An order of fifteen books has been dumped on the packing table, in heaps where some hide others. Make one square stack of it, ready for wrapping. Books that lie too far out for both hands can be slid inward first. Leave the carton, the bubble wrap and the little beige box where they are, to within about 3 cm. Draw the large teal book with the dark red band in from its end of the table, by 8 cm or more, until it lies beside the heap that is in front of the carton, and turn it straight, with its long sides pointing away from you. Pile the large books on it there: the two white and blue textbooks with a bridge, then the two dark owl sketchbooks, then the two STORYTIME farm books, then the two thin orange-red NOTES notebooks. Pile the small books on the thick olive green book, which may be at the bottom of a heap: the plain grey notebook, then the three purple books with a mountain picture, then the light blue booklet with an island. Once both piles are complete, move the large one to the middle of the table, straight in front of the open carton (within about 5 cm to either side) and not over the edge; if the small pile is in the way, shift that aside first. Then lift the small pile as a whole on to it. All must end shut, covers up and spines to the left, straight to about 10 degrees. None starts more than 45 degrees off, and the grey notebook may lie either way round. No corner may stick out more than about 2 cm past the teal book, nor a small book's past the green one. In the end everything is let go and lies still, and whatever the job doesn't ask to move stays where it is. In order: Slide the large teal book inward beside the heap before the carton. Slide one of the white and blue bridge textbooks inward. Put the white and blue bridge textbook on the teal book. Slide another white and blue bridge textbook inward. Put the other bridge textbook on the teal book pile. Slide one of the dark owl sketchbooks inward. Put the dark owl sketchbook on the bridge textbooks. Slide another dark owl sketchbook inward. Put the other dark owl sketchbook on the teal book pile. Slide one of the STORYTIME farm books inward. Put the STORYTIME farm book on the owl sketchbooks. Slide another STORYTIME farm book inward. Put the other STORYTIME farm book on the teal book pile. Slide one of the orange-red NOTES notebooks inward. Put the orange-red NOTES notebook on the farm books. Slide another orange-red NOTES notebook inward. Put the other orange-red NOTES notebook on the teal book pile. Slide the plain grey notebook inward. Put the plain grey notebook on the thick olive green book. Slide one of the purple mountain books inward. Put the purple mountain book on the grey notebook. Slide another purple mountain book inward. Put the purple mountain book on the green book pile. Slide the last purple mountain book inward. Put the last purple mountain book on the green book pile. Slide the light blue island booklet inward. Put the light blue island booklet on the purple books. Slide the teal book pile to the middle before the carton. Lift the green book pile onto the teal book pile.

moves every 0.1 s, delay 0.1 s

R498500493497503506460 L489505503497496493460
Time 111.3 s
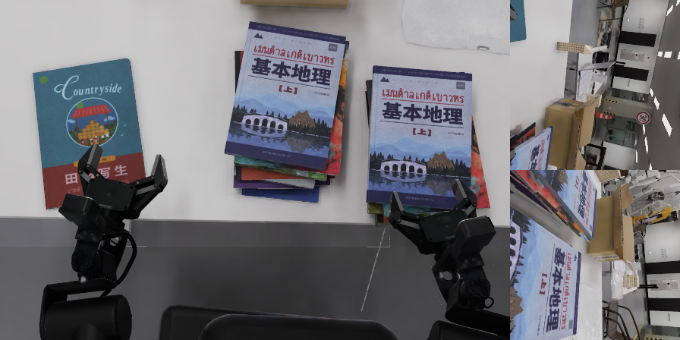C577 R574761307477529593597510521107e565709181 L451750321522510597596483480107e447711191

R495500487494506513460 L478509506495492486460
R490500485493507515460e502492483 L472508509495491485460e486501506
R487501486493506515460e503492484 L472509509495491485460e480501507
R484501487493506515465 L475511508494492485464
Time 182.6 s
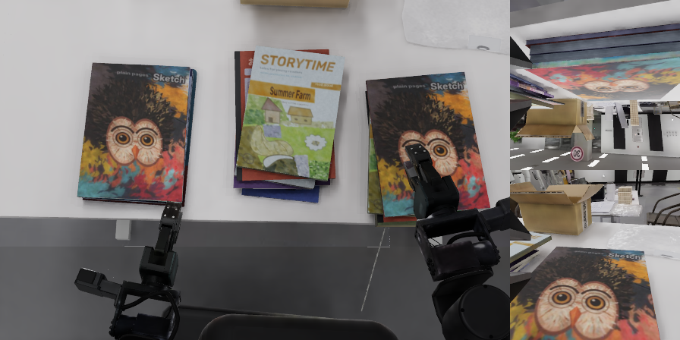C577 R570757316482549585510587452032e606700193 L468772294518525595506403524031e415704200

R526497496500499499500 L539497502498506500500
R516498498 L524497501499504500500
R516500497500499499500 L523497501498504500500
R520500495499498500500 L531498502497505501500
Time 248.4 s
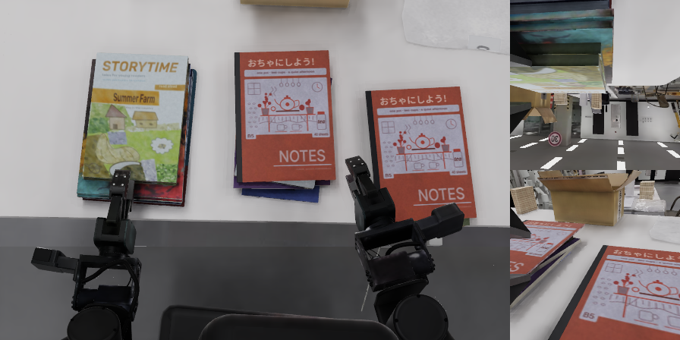C577 R546765312478549584513587452036e589709192 L445765307506516598501401516036e406700205

hold
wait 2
R499501503499500500492 L500499488500500500492
R498502505499499500492 L500497476500500500492
R498503505500499500494 L514495485496501500495
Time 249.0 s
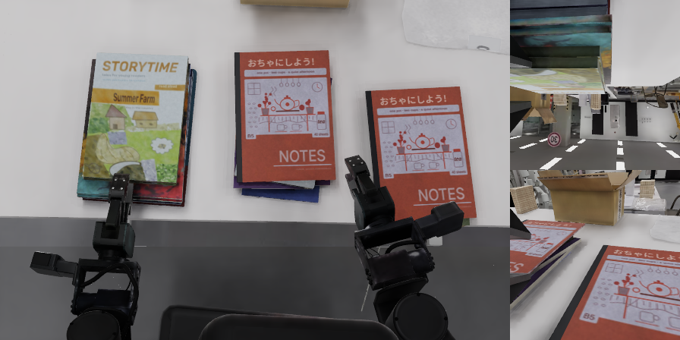C577 R545765312478550584513587452034e589709192 L445765306506516598501401516034e406700204

R499504503 L528493502493503500500
R498503503 L531490509495504499500
R498503503 L531491511496503500500
R498504503 L534492511494503500500e511510507
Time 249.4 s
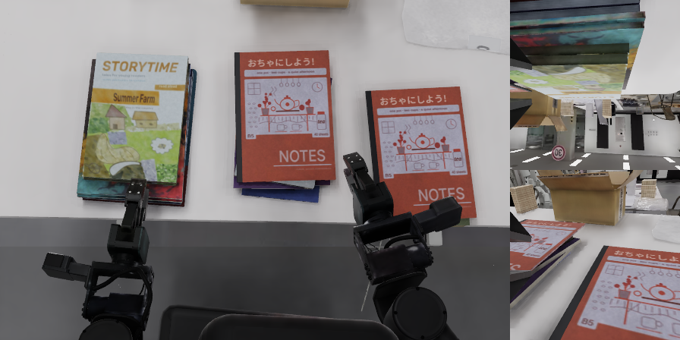C577 R545766315477550583513587452029e589710194 L454764303509525596503403525029e406700204

R498503503500499500500 L533492511495503499500
R498503503 L531495512495503500500
R499503504 L534498513494504500500
R498503503 L532496513496504499500
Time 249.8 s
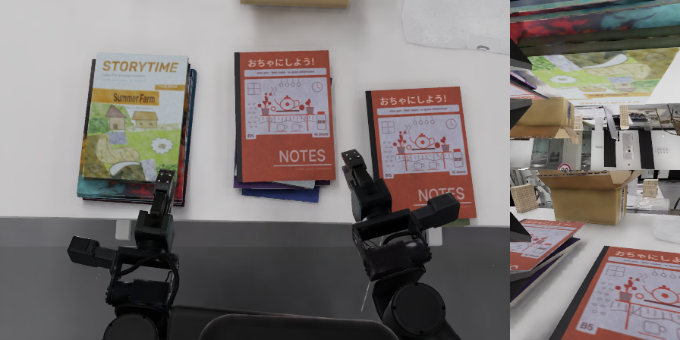C577 R544767316476550583514587452029e588710196 L466763307512535593506406534029e411704208

R498503503500499500500 L531499514496503500500
R498503503 L531503515494503500500
R499503503 L529503515495503500500
R499502501 L517500510
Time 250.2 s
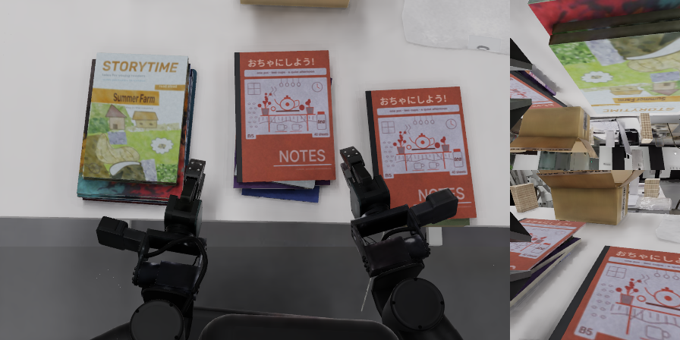C577 R544768318476550583514587452029e588711197 L479764312516543589508410542029e417708214

R499502501 L513504508498502500500e509505504
R499503501 L511509507497502500500
R499502501 L509506509498501500500
R499502500500499500500 L508505507
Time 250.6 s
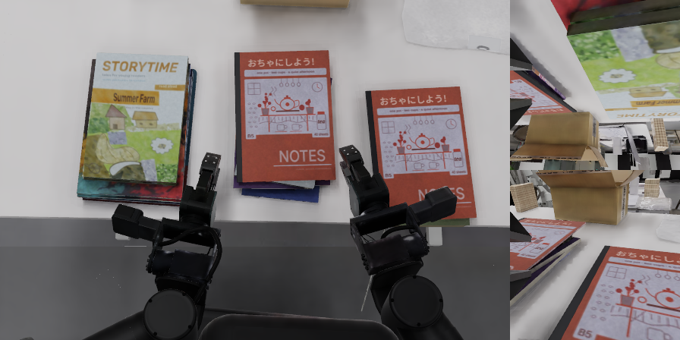C577 R544768318476550583514587452029e587711198 L484766314518546587509411545029e421710217

R499502500 L508504506499501500500
R500502500 L508504504498502500500
R500502500 L507503504
R500502500 L507503504499501500500
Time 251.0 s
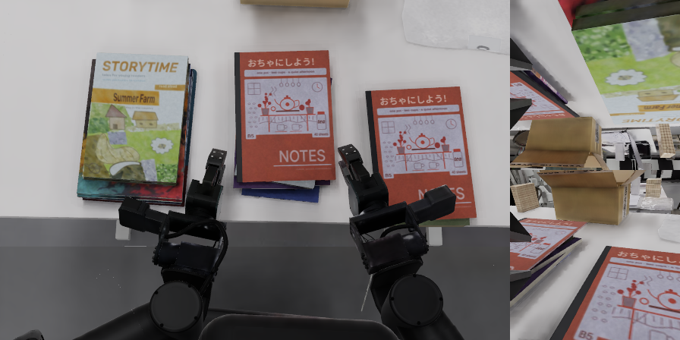C577 R543769319475550583514587452029e587711199 L486768316518548586510412547029e423711219

R500501501 L507504503
L505502503499501500500
L504501501
L502499501
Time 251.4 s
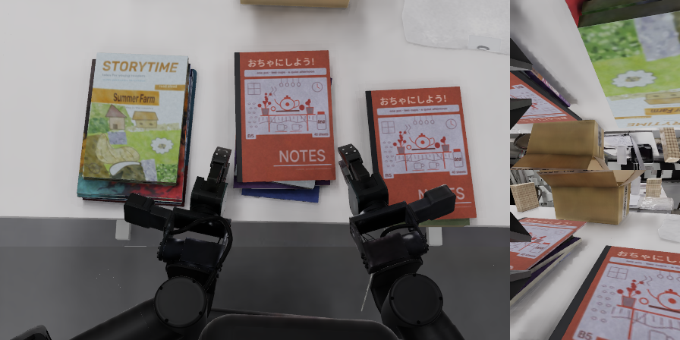C577 R543769319475550583514587452029e587711199 L488769317519550585511413548029e424712220

L502500500
L502500500
hold
hold
hold
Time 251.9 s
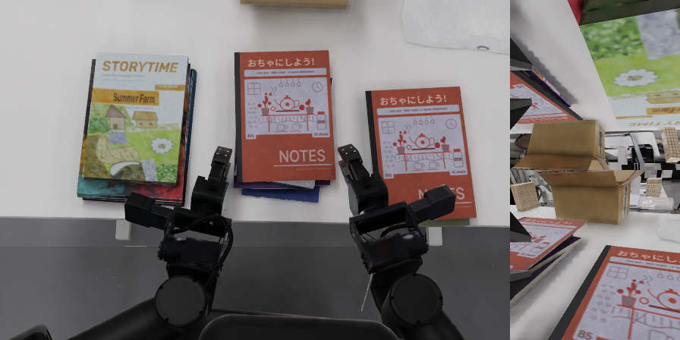C577 R543769319475550583515587452029e587711199 L489769318519550585511413549029e425712221

hold
R500509501 L500508500
R501517501 L500516500
R497512500 L503511500
R492502500 L507502502
R490499500 L509498502
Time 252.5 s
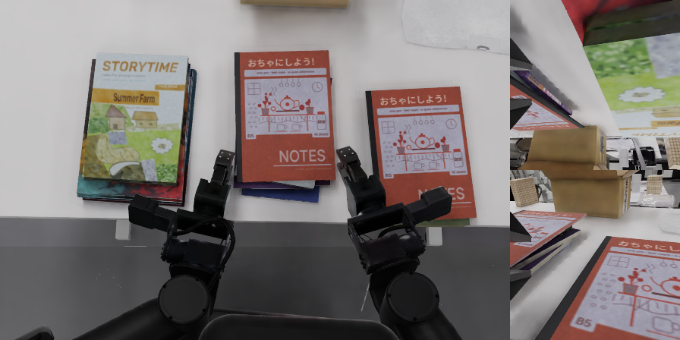C577 R542773319475550583515587452029e586712200 L490773317520550584511413549029e426713221

R491500500 L508499501
R492500495 L507499497
R493500491 L507499493
R493500480 L506500483500502499500
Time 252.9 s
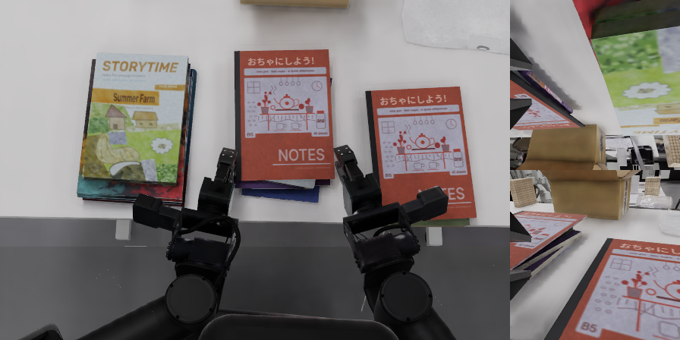C577 R542773319476550583515587452029e585712200 L491773318518550585511413548029e428713221

R493500471500500501500 L506500474500503498500
R492501467 L505500470499503499500
R491501467499500501500 L505500471499503499500
R492501467499501501500 L506500471499503499500
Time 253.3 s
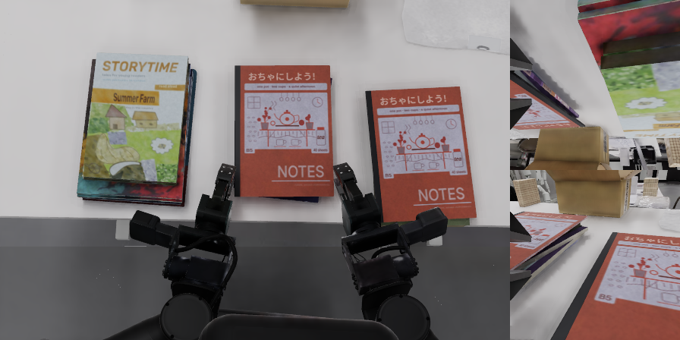C577 R541773310478549584514587453029e585710193 L490773309520550585512413548029e425712216

R492501466 L505500471500503499500e496496478
R492501471 L506500474e497496480
R492501476499500501500 L505500479
R492501485 L505499488
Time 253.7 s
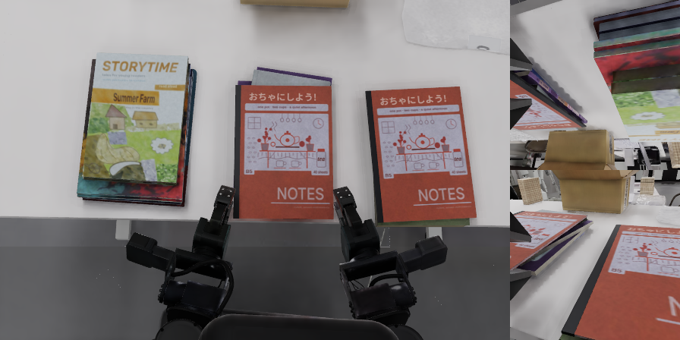C577 R541773299480549585513587452028e585708185 L490773300521549584513413548029e423711210

R492500492 L505499494
R499499496 L498498497
R507499496 L491498497
R507492507500498500500 L492501496507501498500
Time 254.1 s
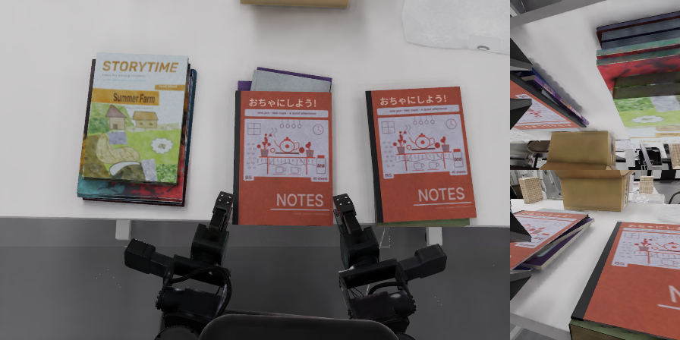C577 R541773297479550584512587452028e586707183 L490773298523550584512413548029e422710208

R506485518 L493504497515500497500
R504484527501498500500 L494511492515499497500
R504488530 L494511493515499498500
R506492532 L495510494515499498500
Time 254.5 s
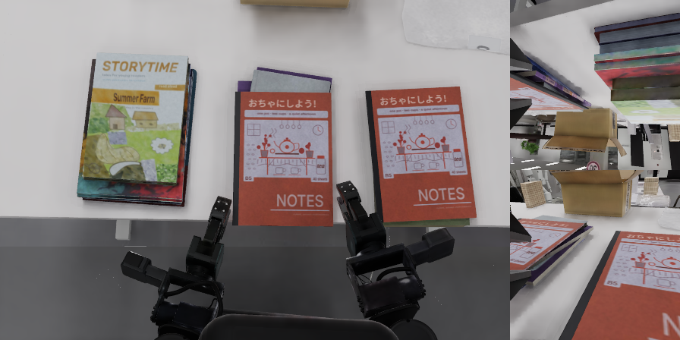C577 R542769304477550583513587452028e589707187 L489773296527529592507404528029e423710205

R505494531500499500500 L495510495515499497500
R504495531 L495510495516499497500
R506495533501499499500 L495510496516499497500
R503497520 L511507501508499499500
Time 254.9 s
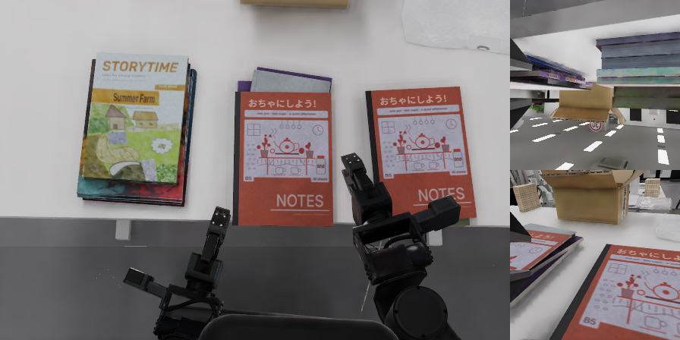C577 R544767316475550583514587452028e589710195 L488776293528504596499400504029e431712204

R502497508 L525504505
R500500500 L532499506
L520500503
L515500503
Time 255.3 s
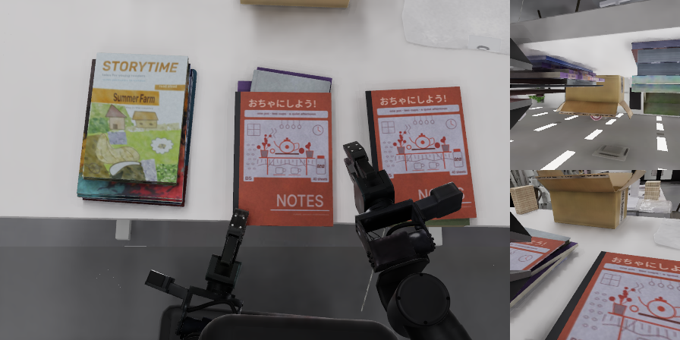C577 R545766319475550583515587453028e589710199 L497777293527500596499400500029e440715206

L514502503
L515501503
L512500503
L509500502
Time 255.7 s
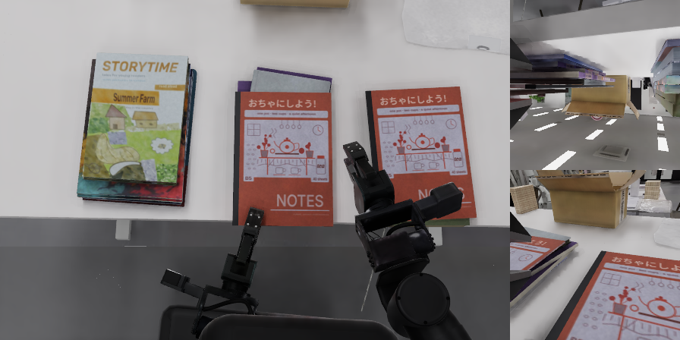C577 R545766319475550583515587453028e589710199 L504777294527500596499400500029e446716207

L507501502
L505501502
L505500502e502502510
L505500502e502502511
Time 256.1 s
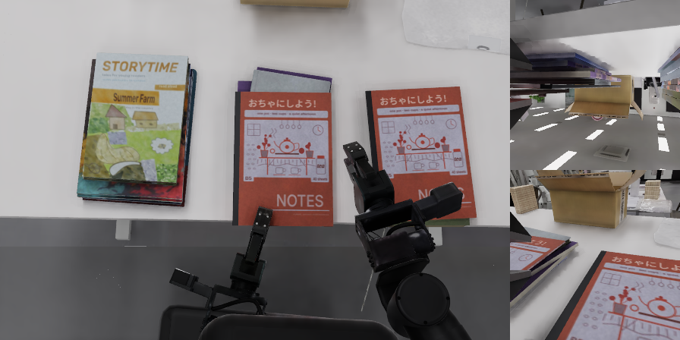C577 R545766319475550583515587453028e589710199 L508777294527500596498400500029e449716208

L507499503
L502501502
hold
L498501501
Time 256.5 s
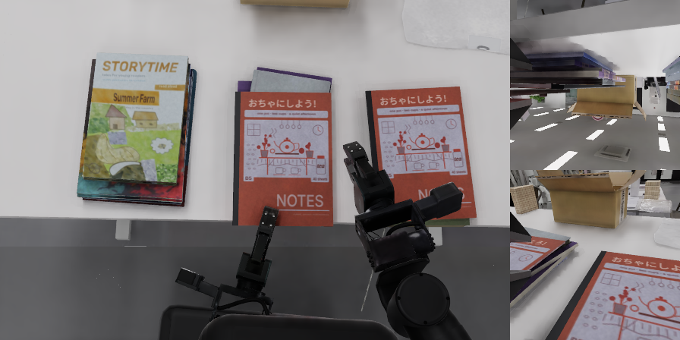C577 R545766319475550583515587453028e589710199 L510777294528500596499400500029e450717211

L498500501
L498500501
L498500501
hold
L499500501500500500471
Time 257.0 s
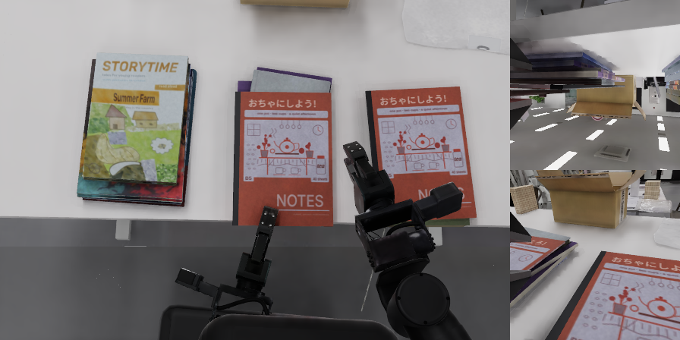C577 R545766319475550583515587453028e589710199 L510777294527500596499400500029e450717211

L499500500500500500471
L499500500500500500484
hold
hold
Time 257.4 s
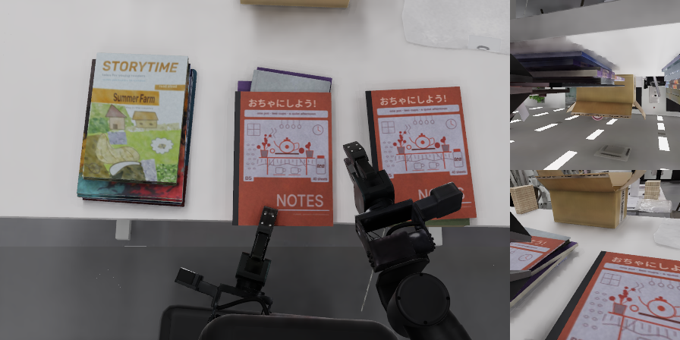C577 R545766319475550583515587453028e589710199 L510777294527500596499400500004e449717210

hold
L500500500
L500499500
L486483500
L473468499
L466472498
L468482497501502500497
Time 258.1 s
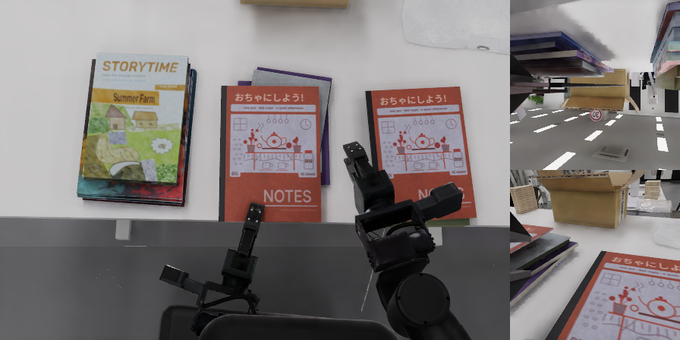C577 R545766319475550583515587453028e589710199 L502770295527500596499400500004e439715208

L468488499
L466490500
L466491499
L466492499501501500497
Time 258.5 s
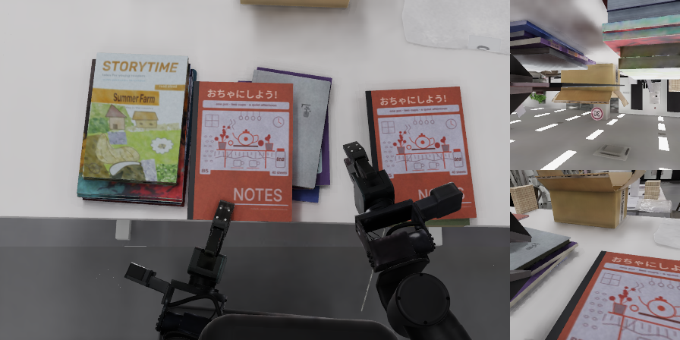C577 R545766319475550583515587453028e589710199 L488766295528500596500400500004e425711206

L466493500
L464494500
L466495500501501500497
L466496500
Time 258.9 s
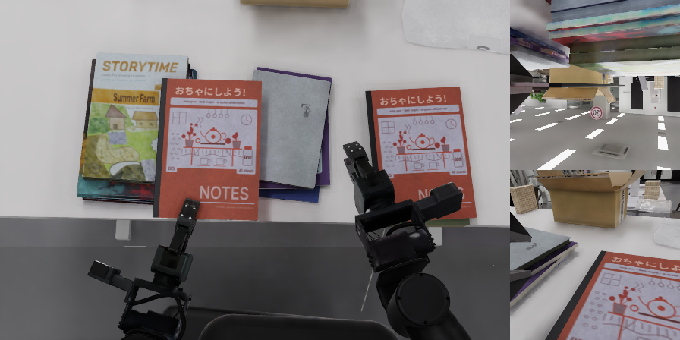C577 R545766319475550583515587453028e589710199 L474764295529500596499400500004e414705206

L465497500
L466498500500501500497
L466499500
L464500501501501501497e486487497
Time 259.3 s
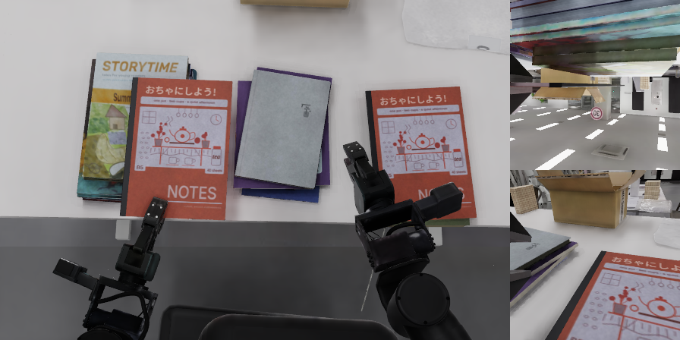C577 R545766319475550583515587453028e589710199 L460764296531500595499400501004e405699206

L466501501e488489497
L479501500
L484503500
L483504499501501499497
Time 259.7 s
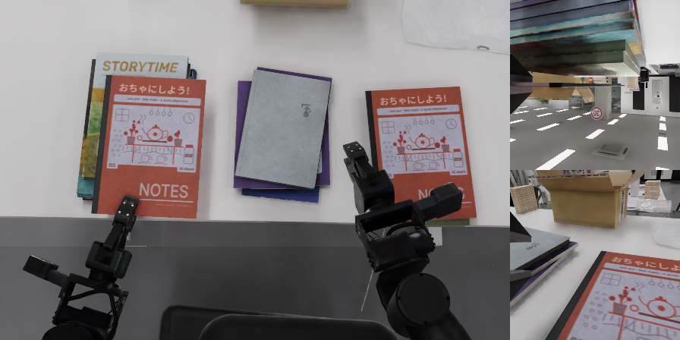C577 R545766319475550583515587453028e589710199 L449764296531500595499400500004e401695206

L480504501
L484503502
L488502502
L491501502
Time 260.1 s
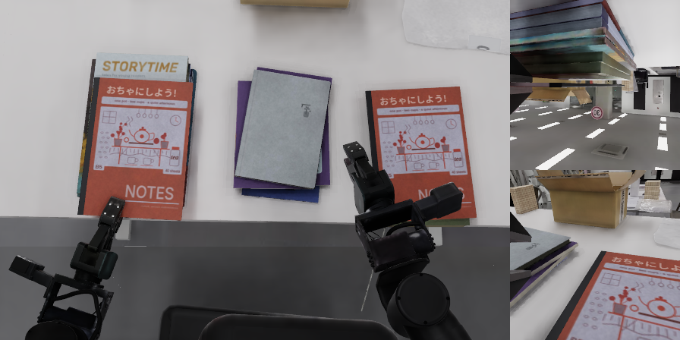C577 R545766319475550583515587453028e589710199 L442767296532500595499400500004e399694208

L493500502
L494500502
L496502502
L499504502
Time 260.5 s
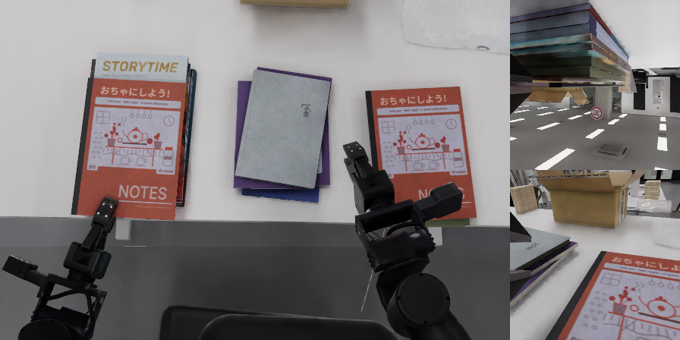C577 R545766319475550583515587453028e589710199 L439768297532500595499400500004e399694208

L501505501
L502503500
L502500500
L502499500
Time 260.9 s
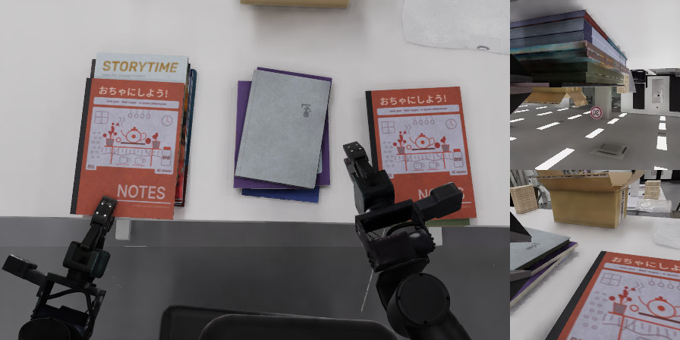C577 R545766319475550583515587453028e589710199 L439769297532500595499400500004e400695209

L502499500
L502499500
L502499500
L502499500
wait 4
L500500493500501500525
L500500486500501500525
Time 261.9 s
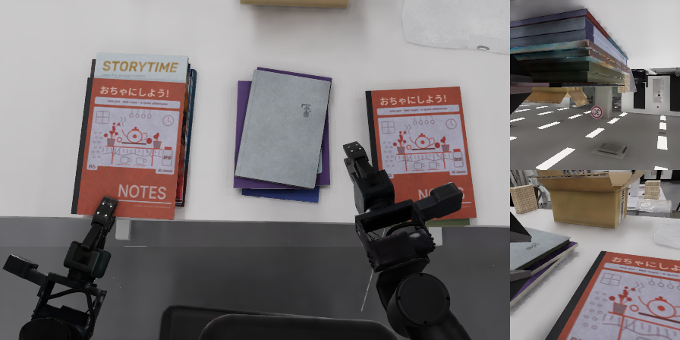C577 R545766319475550583515587453028e589710199 L439769297532499595499400499007e400695208

L502501473496496501518
L504499465493492502505
L506498461492491500500
L505498477492490500500
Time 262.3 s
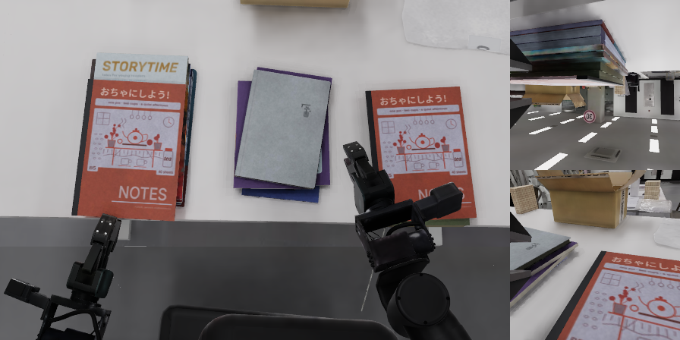C577 R545766319475550583515587453028e589710199 L440767287525503597501400503028e399693203

L505498493492489501500
L506494502493489501500
L506495502493489500500
L504497509496493500500e510506492
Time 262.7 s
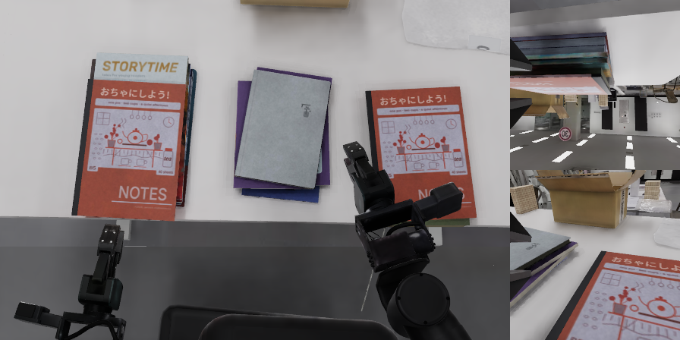C577 R545766319475550583515587453028e589710199 L442766284512513598502401513028e401692197

L502499517e507506500
L498501526
L498501530
L499500528
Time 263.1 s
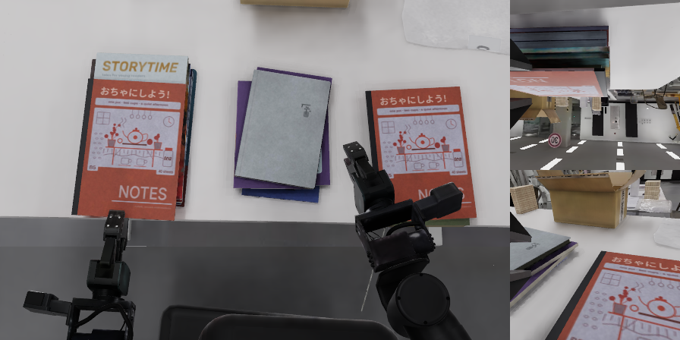C577 R545766319475550583515587453028e589710199 L444765291506517598501401517028e404695197

L499500516
L499500513
L499502513
L499501514
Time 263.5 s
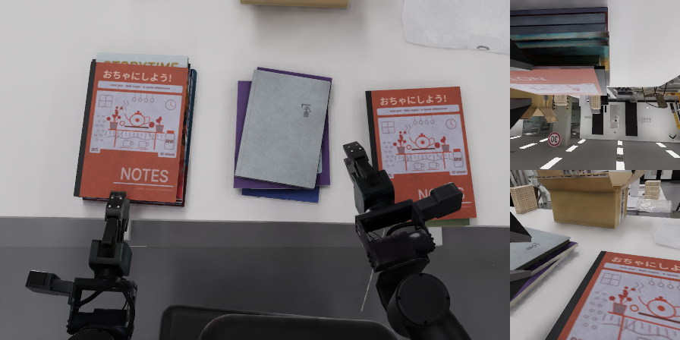C577 R545766319475550583515587453028e589710199 L444765299506516598501401516028e404697201

L499502511
L499502508
L499502507
L499502507
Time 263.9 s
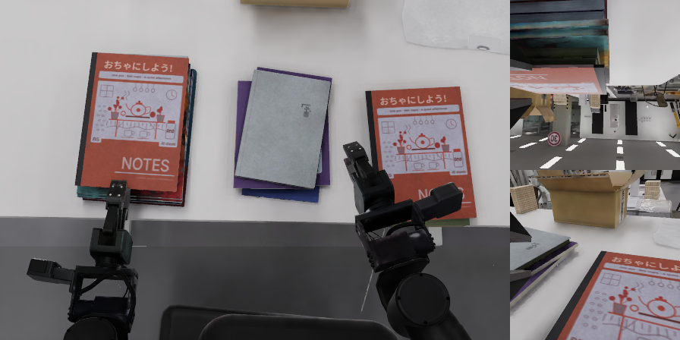C577 R545766319475550583515587453028e589710199 L444765303506516599501401516028e405698203

L499503507
L499503506
L499502503
L500502500
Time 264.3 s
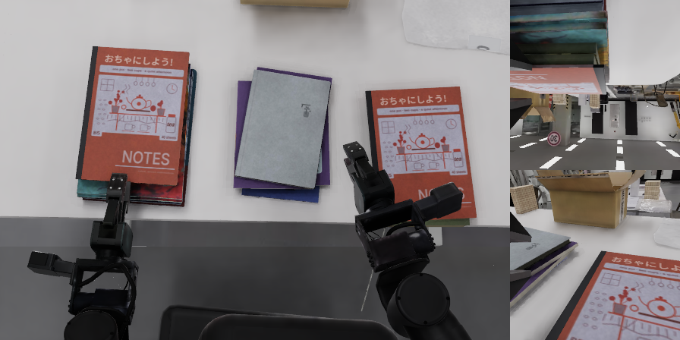C577 R545766319475550583515587453028e589710199 L444765306506516599501401516028e405699205

L500503499e502501496
L500503499
L497503499
L498503499
